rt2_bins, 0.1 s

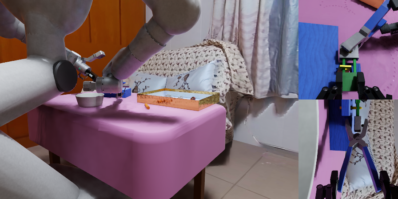R 343 -87 66, 93 34 -15, 15 4 99, 54. L 411 39 65, -2 -84 -54, -98 -10 18, 18. Camera -518 -566 180, 92 35 -17, 36 -93 -1

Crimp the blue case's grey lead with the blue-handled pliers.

0 128 128 128 128 128 128 61 128 128 128 128 128 128 255
